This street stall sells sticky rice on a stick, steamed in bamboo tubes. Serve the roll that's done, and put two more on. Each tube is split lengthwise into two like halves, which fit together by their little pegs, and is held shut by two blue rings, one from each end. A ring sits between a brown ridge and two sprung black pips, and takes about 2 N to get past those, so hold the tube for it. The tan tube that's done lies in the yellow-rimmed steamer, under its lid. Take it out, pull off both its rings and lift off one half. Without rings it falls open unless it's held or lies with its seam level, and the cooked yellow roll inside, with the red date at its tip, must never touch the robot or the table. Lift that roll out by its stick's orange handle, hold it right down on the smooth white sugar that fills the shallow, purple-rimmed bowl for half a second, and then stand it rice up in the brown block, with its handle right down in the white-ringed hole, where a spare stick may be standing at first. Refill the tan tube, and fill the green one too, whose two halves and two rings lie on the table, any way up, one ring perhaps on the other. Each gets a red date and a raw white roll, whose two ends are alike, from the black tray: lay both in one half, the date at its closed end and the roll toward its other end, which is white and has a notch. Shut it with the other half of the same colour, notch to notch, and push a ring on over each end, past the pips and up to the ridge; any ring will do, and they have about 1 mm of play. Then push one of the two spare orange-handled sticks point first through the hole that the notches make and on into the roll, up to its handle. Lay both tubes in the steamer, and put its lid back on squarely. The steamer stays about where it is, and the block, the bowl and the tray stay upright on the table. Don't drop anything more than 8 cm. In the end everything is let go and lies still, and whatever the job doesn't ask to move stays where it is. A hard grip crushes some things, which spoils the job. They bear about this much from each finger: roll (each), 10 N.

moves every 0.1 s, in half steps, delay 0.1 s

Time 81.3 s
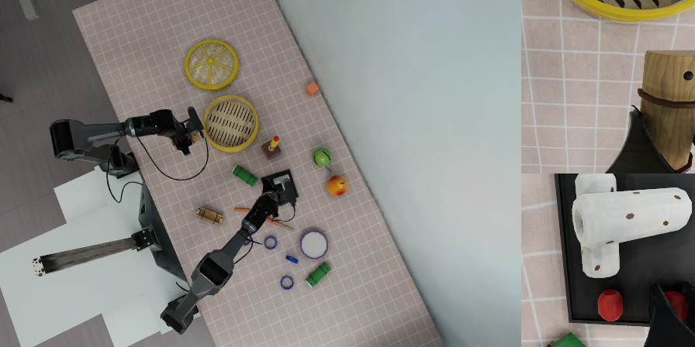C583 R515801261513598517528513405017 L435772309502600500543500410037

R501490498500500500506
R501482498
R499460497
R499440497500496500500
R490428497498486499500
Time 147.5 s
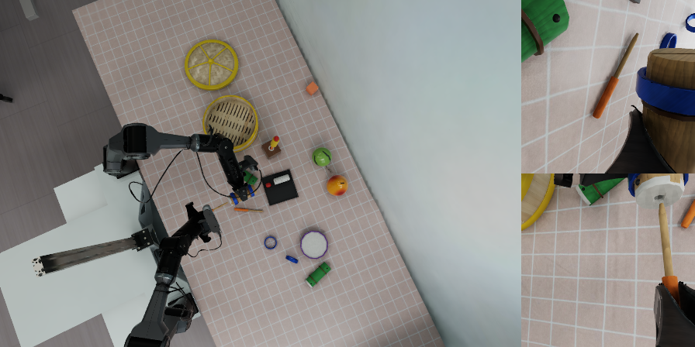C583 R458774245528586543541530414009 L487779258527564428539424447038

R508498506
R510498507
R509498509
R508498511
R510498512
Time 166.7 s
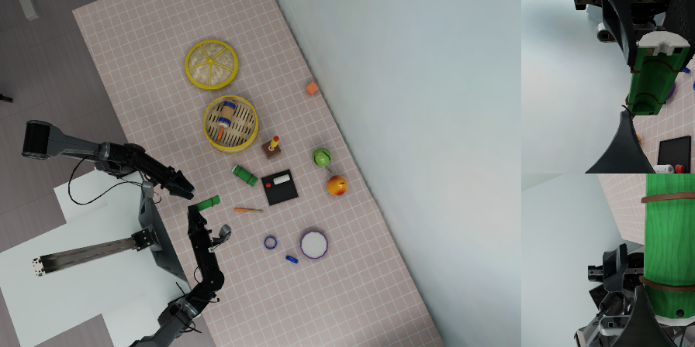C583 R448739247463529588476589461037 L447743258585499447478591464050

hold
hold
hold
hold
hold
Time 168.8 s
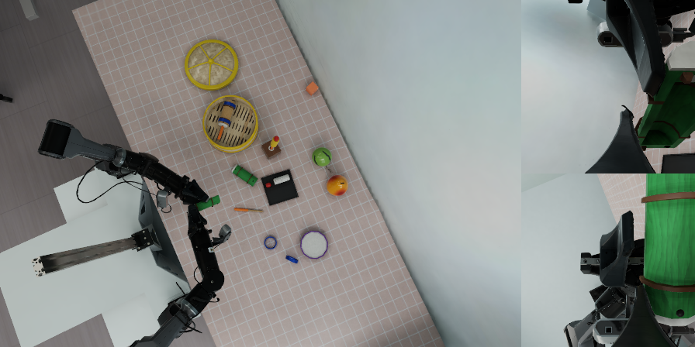C583 R448739248463529588476589461037 L459743251585500448477589462049

L501500498500500500488
L500502500500500500488
L500500500500500500488
L499498502498500499488
L499498502500500500494
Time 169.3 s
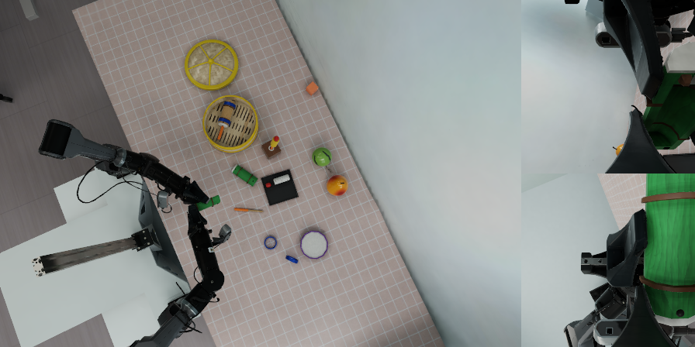C583 R449739248463529588476589461037 L459743251585500448477590462037

L499498502500500500494
L500498500498500499494
L498498499498500499504
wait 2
R500500500499500502515
R500500500499500502515
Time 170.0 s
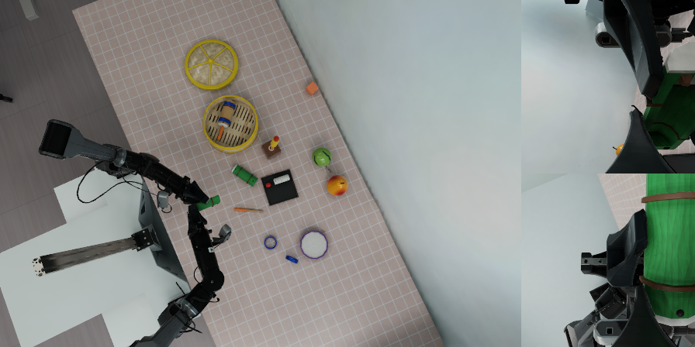C583 R449739248463529588476589461042 L459743251585500448477590462037

R500500500499500502510
hold
hold
hold
R502500492
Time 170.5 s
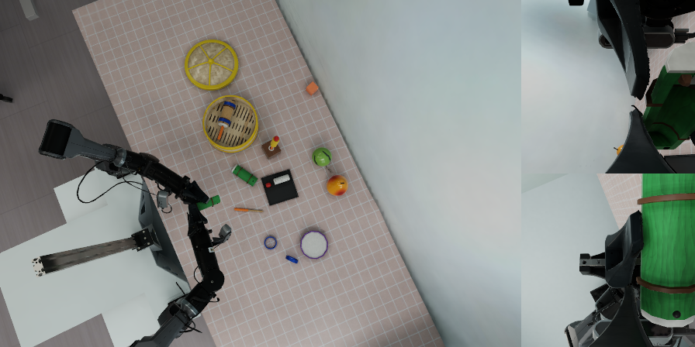C583 R449739248463529588475589461052 L459742251585499448477590462037

R506498485
R513492466499496497500
R521486450
R530496455490494493500 L503504504497498505500
R535508466480490490500 L505506507493496510500
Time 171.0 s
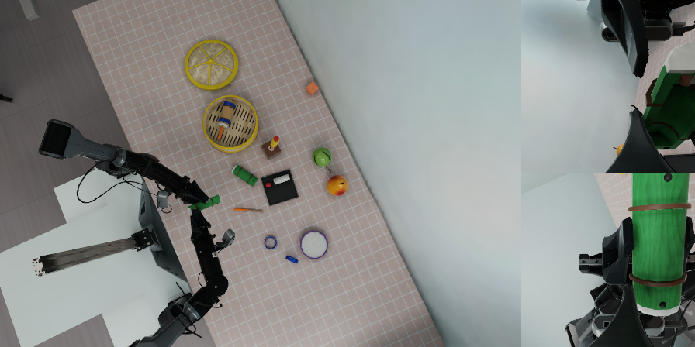C583 R452739242462531587476588459052 L459743251585500448477589462037

R549538496465488480500 L511516519483488525500
R563566521452486475500 L517528529475480539500
R582590538443486466494 L518540539465472554500
R596600545439488457494 L517542540457468561500
R609604549441494449488 L514544543450462562500
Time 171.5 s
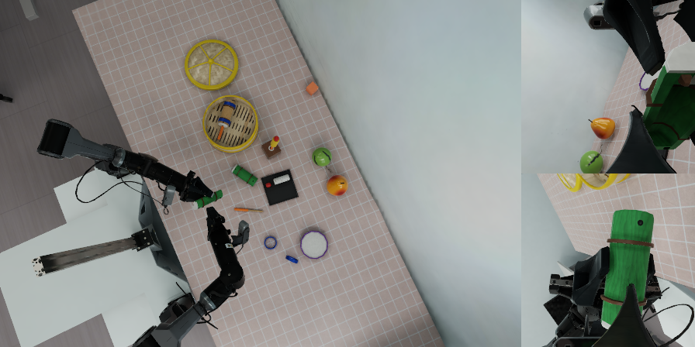C583 R464750245460558571493575434048 L462749256590514458463576446037

R618602551445498445491 L509546543447460565500
R622596556451502441491 L504546540445456564500
R625590558455504439495 L499546538443454563500
R625582562461504435495 L493546535444452561500
R627576563468506432500 L491548531444450561500
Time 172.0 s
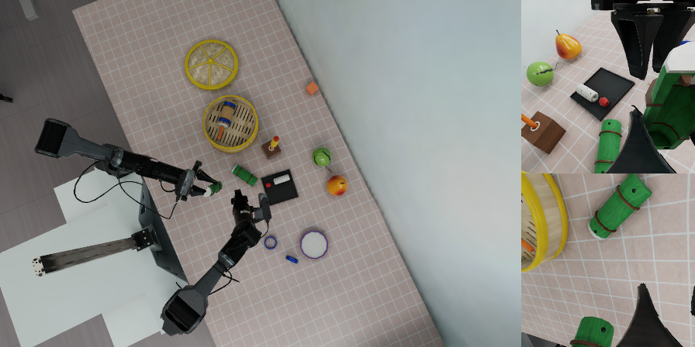C583 R488774257490592537520538410033 L462762265586546476462525411037

R618562563476506434500 L488546528445448559500
R609550563480506438500 L485548524445448559500
R582528551489504452500 L481552519447446560500
R558512536495502466500 L477552515448446561500
R536496521501500480500 L476548512450444562500
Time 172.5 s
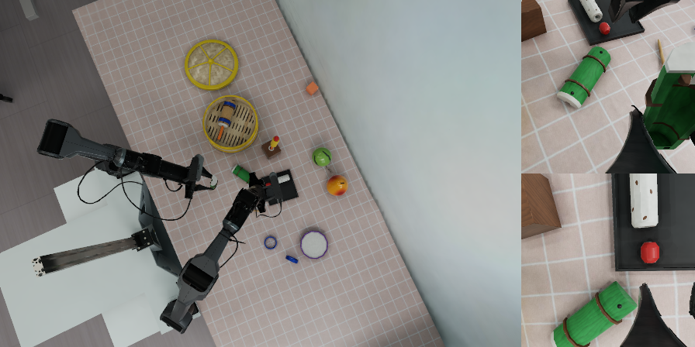C583 R506788267524595520528513405032 L459773270569571483498477403037

R522486514505500487500 L475546510453446561500
R515484510505500491500 L473544504453442561500
R512484508505500494500 L472542501453442561500
R509484509505500494500 L472538497454442564500
R509484509505500494500 L471534494454442564500
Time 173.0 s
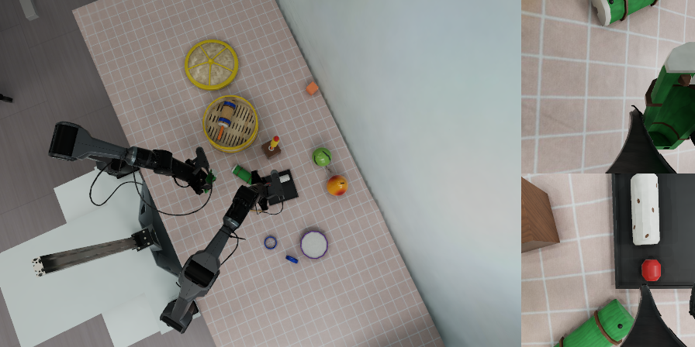C583 R508789268527594520528512405032 L454782272542588479550458424037

R508486506505500496500 L471530490455442565500
R506488505 L472528488457444566500
R503490504 L473524486459446567500
R502494501 L473520486459446567500
R500496500 L476516485463452564500
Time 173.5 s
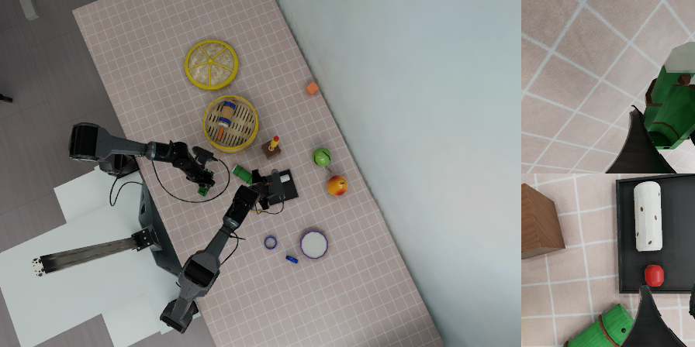C583 R509787269528593522529514405032 L450790270513592463590473465037

L476512485464456562500
L481504488474468547500
L485500490480480535500
L490496493487490520500
L494494495492498512500
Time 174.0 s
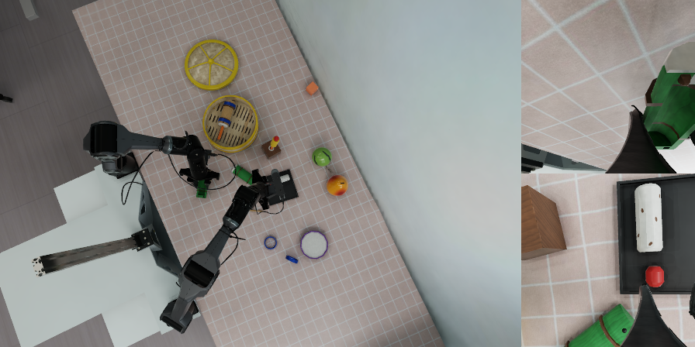C583 R509787269529593522529514405032 L447793269498587450599496489037

L495492497496500507500
L495492497
L495492497
L495492497
L494494499
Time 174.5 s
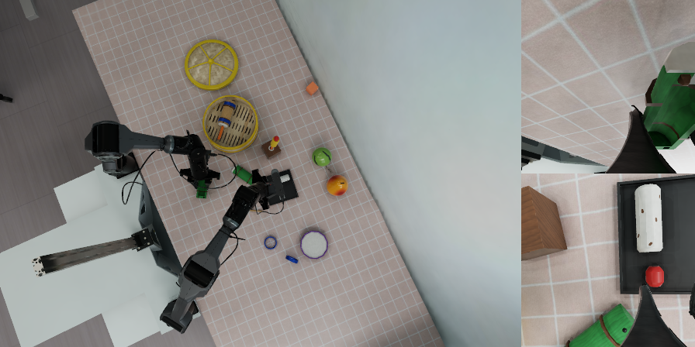C583 R509787269529593522529514405032 L447792268496586448600499491037

L496498500
hold
hold
hold
R505512498 L501508503501502498506
R510524498 L501518503
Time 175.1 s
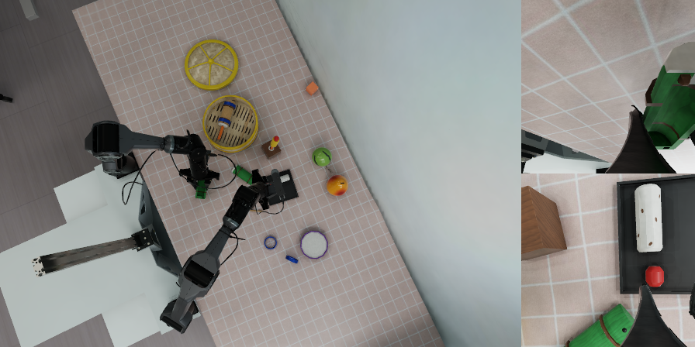C583 R509787269529593522529514405032 L447792268495585448600500490037

R516542504 L503528504
R521560511 L503536504
R521566511 L502532501
R522564509 L500526500
R521542506 L500516500
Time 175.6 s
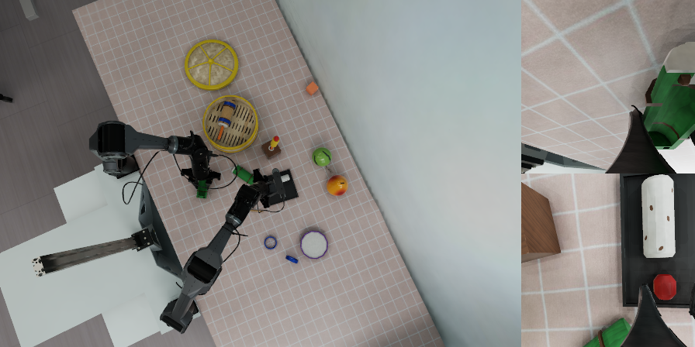C583 R510796271528593522529514405032 L447797269494585448599501489037

R520524506 L498510499
R514512503 L498508499
R513508502 L498508499
R512508499 L499506497500498500514
R511508501 L498506499500498500511
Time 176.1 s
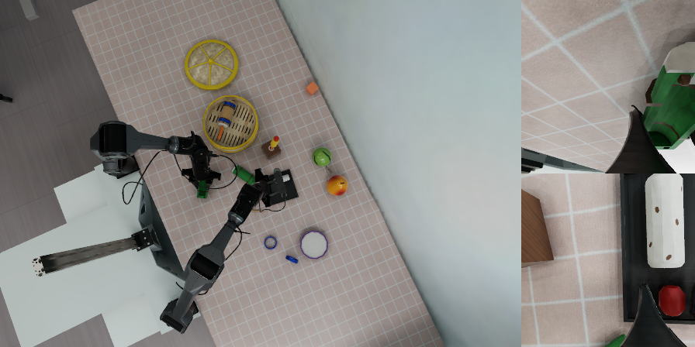C583 R511798271528593522529514405032 L447797269494585448599500489040

R512508499 L498506499500500500505
R510508498 L498504499
R508506497
R504504500
R502502501498500499495 L500492504
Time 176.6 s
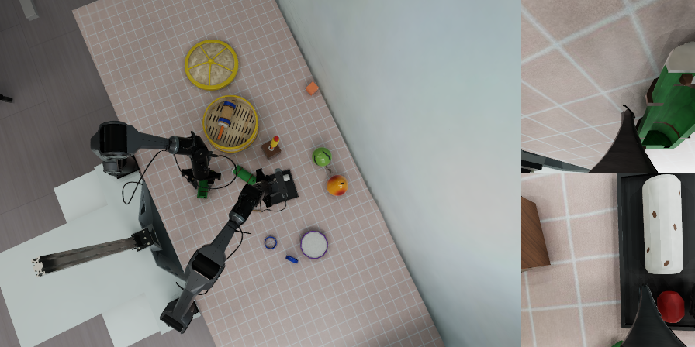C583 R512799271528593522528514405032 L447798269494585448599500490048

R502500501498500499495 L498486508
R500500500500500500492 L500462518
R496500498500500500492 L500438527
R496502498500500500492 L495414531504502497500
R496502498500500500492 L488402532507502495500
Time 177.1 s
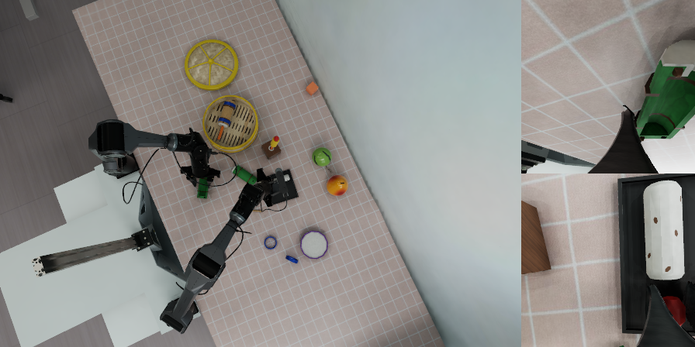C583 R513800271529593522529514405019 L447792272494585448600500490048

R498500499500500500492 L482418545517506484500
R498498499500500500493 L477436558529510474500
R496492500500500500495 L475456584544516462500
R494484499499500502495 L472470603555520454500
R496464498499500502506 L474470621568526447500
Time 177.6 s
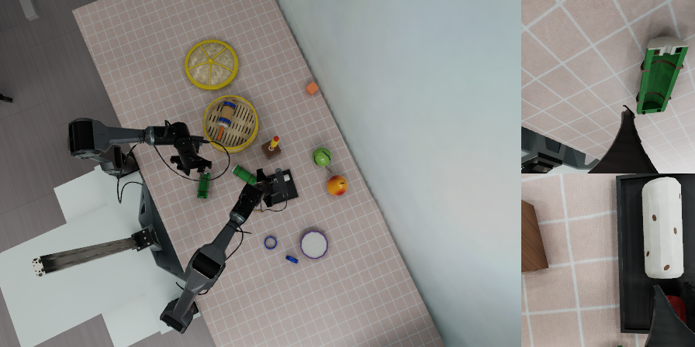C583 R513800271529593522529514405016 L442780284507593465597486482048

R496444498 L475466631574528444500
R479434501499490502500 L477462623573528450500
R461432502497482501500 L480460613568526456500
R427452505496466500500 L487466583552520468500
R400472507493452501500 L493472557538516479500
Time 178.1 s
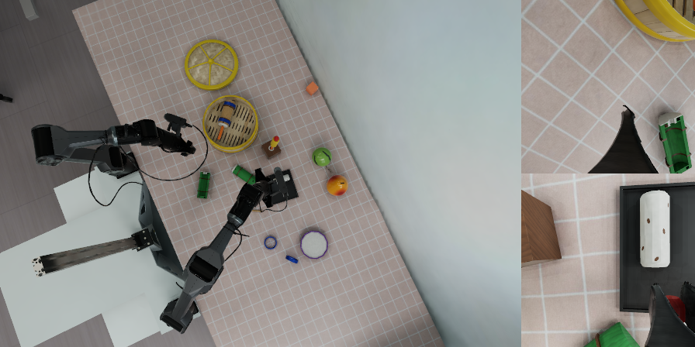C583 R509789271528593522536511407016 L436774306535594504584470455048

R369490505491438500500 L500480531523510487500
R354494504492428498500 L502484517514504491500
R345492499495422497500 L503486511507502495500
R343490496496418495500 L504486509505502496500
R343490487499418493500 L504486509505500496500
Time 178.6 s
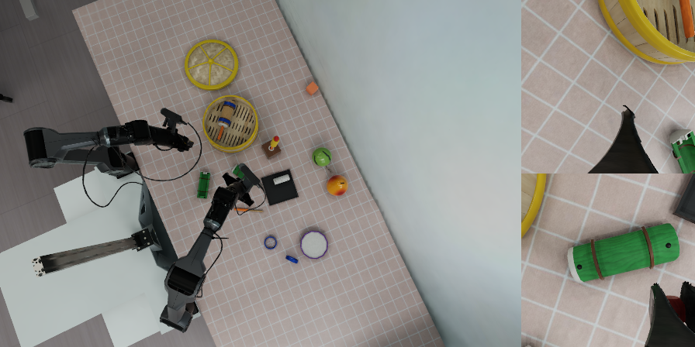C583 R481788269517595526576504435016 L435773309538592510582471450048

R345492483502418492500 L505486507505500496500
R357494481504424493500 L504488505503500495500
R371494481505430494500 L504490505
R408494486505450496500 L505492503
R437494492505466498500 L504494502
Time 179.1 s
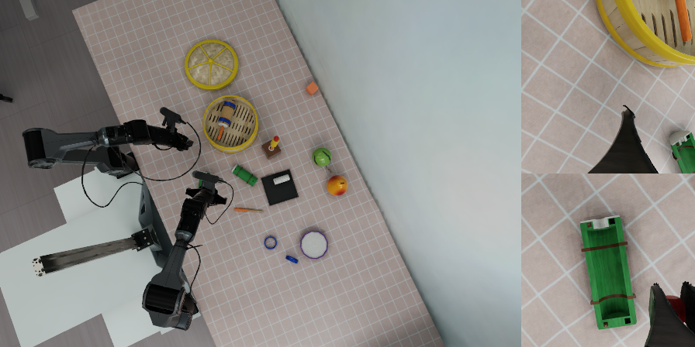C583 R453788264506595531599499483016 L435772310540591511581471449048

R467494499504484500500 L504496502
R483494502504494502500 L504496502
R491494504
R493494505
R493494505
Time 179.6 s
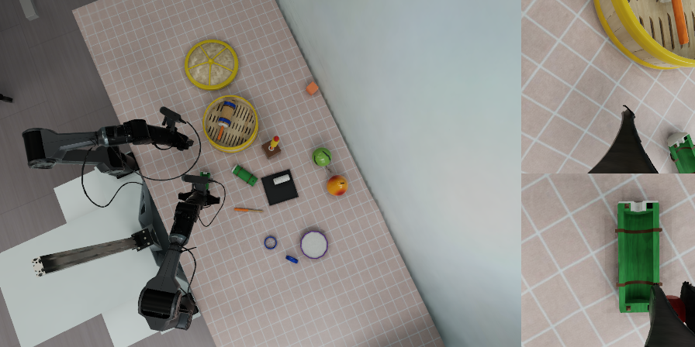C583 R451788263505594532599499489016 L436772310540591511581470449048

R493494505
R494494504
R495494504
R496496503
hold
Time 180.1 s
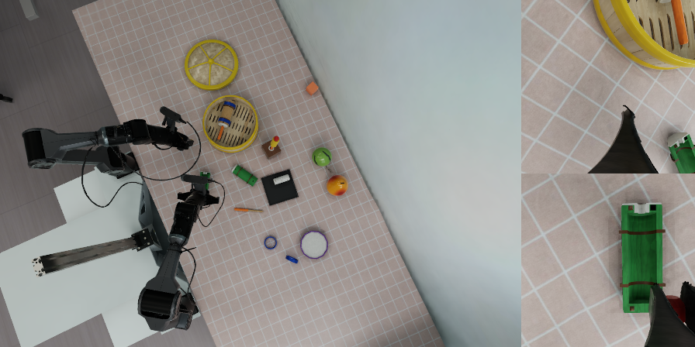C583 R450787263504594533599500489016 L436772310540591511581470449048

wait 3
R498508504
R495516504
R488532505
R485548503
R487558498
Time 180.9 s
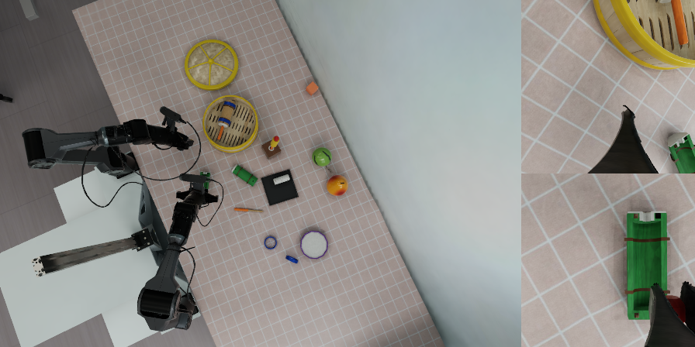C583 R448788265504593536600500490016 L436772310540591511581470449048

R494556495494502499500
R499544493494502499500
R501534494
R502526492
R502522492
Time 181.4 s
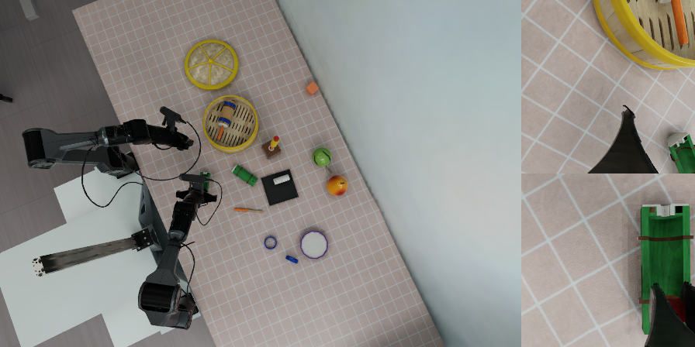C583 R447794266503593536599500489016 L436772310540591511581470449048

R503520490
R503520490
R503520490494500499514
R503520490494500499508
R504516493
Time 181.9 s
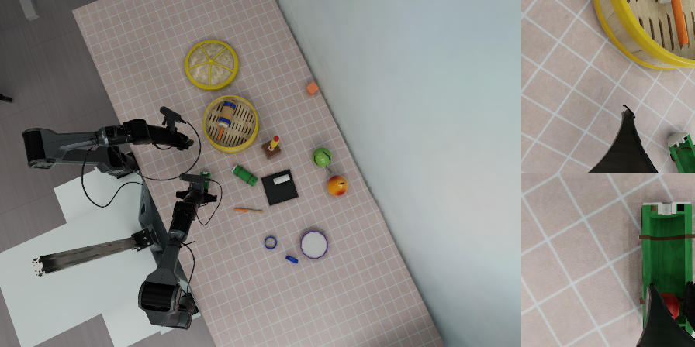C583 R447795265504594535599500489026 L436772310540591511581470449048

R503510495
R502504496
hold
hold
R500492496
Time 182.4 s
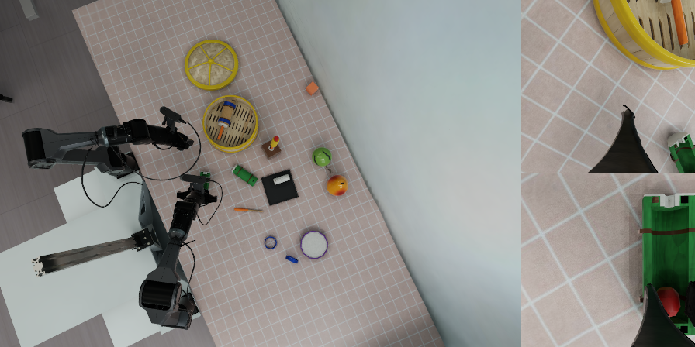C583 R447796265504594534599500489025 L436772310540591511581470449048

R500486491
R504464484500502500500
R508440480500504500500
R528436485501514498500
R547442492502524496500
R587462511505542491500
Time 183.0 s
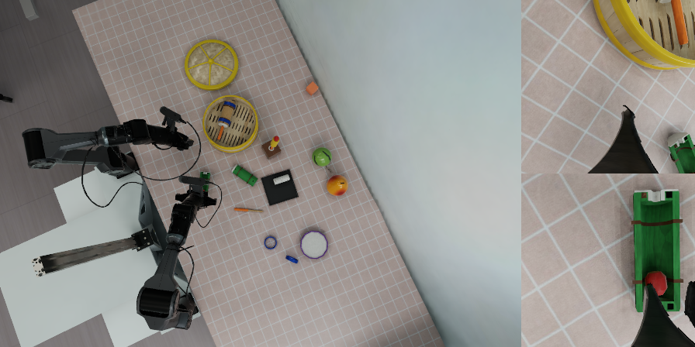C583 R449789262506594532599499484025 L436772310540591511581470449048

R614478523505556489500
R642488530511568488507
R657498531514574487507
R665500529517576484507
R668496528521576481500
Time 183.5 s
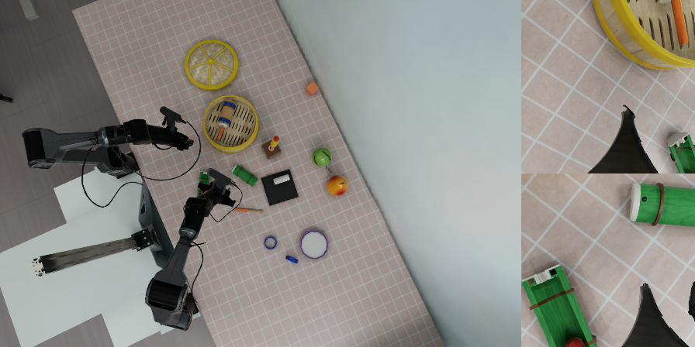C583 R476788268530590531581493442033 L436772310540591511581470449048

R670492524525574481505
R672490521530574482500
R659490514531566482500
R644490509531560482500
R605488505523544485500
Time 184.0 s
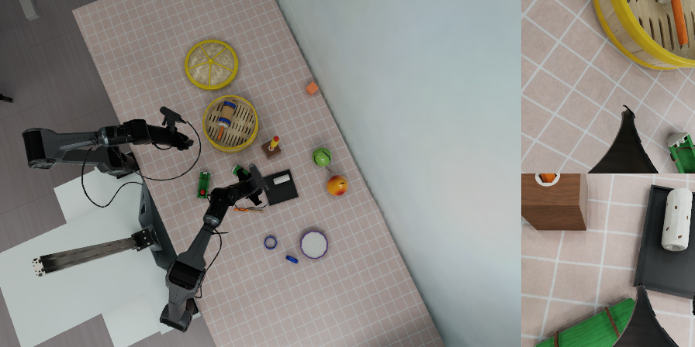C583 R509790273555579526544500410037 L436772310540591511581470449048

R572488503517530489500
R538486500508516493500
R519486498505508496500
R511488497
R511488497
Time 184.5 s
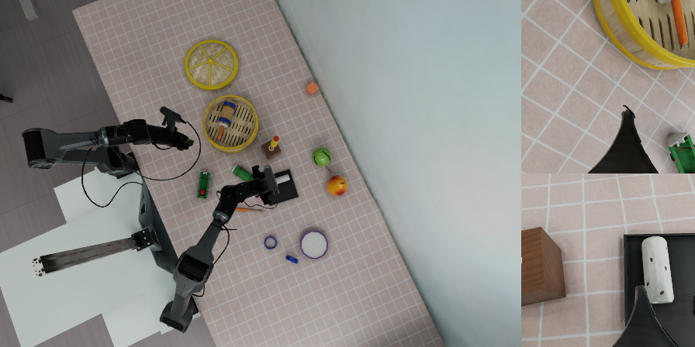C583 R517790274561575525533505406037 L436772310540591511581470449048

R509490496
R509490496
R509490496
R506492496
R504496497
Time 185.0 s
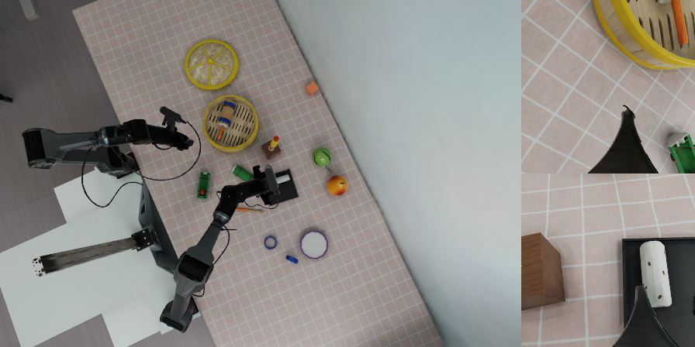C583 R518789274562574525532505405037 L436772310540591511581470449048

R503496499
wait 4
R505506507
R511516513
R526534515
R535552516
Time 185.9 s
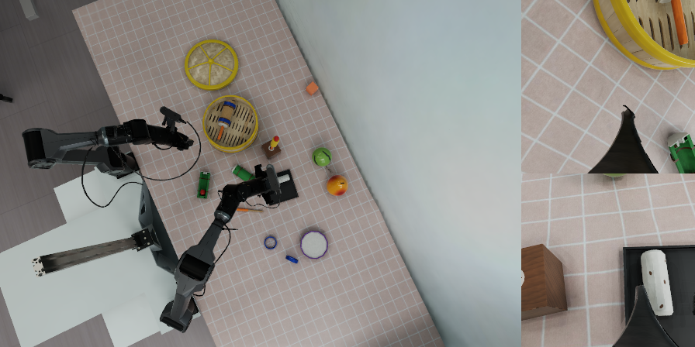C583 R520789275563573525531506405037 L436772310540591511581470449048

R536556514
R531550514
R519536512
R510524512
R502514510
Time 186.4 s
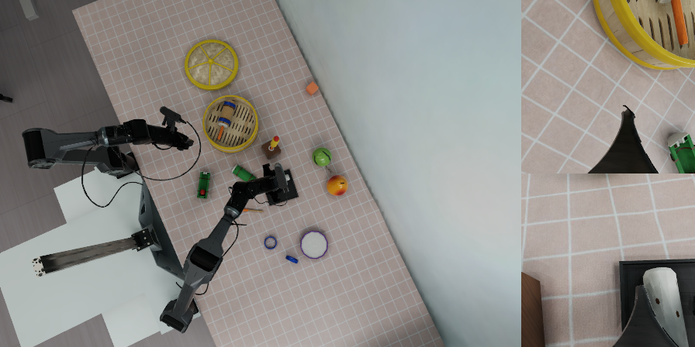C583 R527797276563574523530503405037 L436772310540591511581470449048

R497510510
R495508509
R495510506
R495510506503496504495
R495510506503496504495
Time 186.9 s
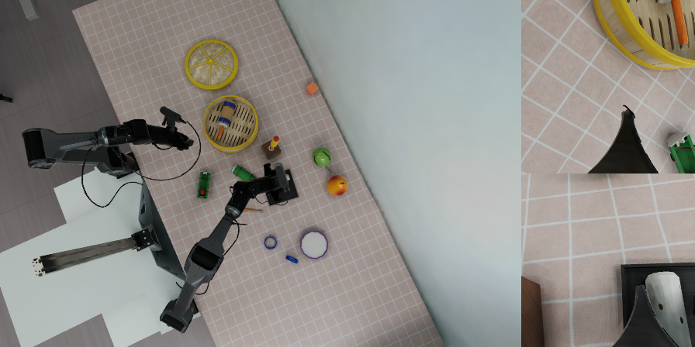C583 R527797277563574523530504405035 L436772310540591511581470449048

R495510504501498503492
R496510500499498502492
R496508498499500502492
R498504499499500502495
hold
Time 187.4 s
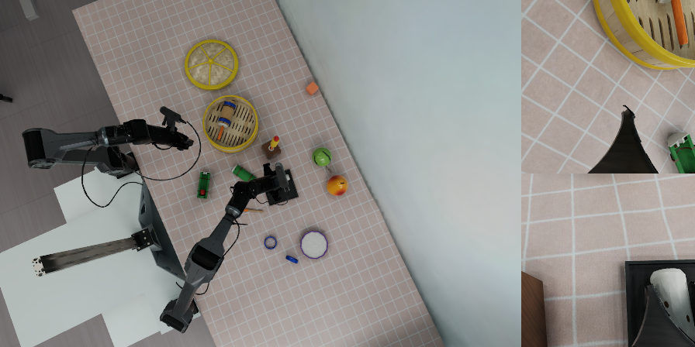C583 R527798277562574524531505405024 L436772310540591511581470449048

hold
hold
R499494497
R499484497
R492468494
R486450488
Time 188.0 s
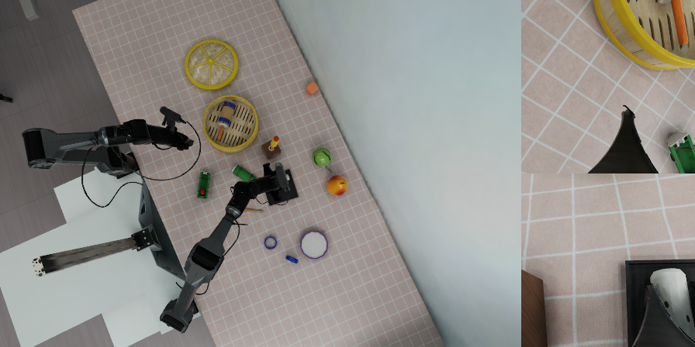C583 R526798277562575525532505405024 L436772310540591511581470449048

R470436476499498497500
R457428466501494498500
R433442477501480498500
R419452496503466499500
R397462517503450499500
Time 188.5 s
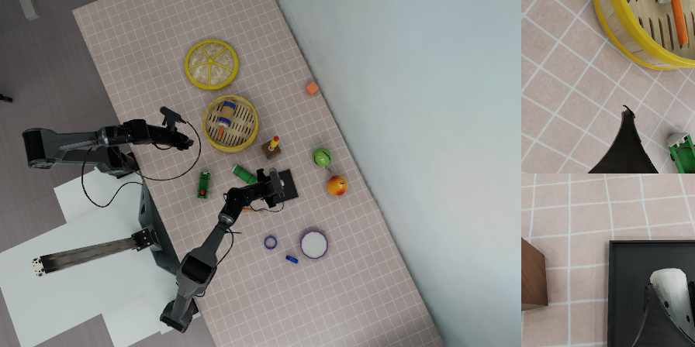C583 R517790271558577527538504408024 L436772310540591511581470449048

R383468527503438499500
R365472532505432498500
R354472531509428496500
R346474524513428493500
R343476521516426490500
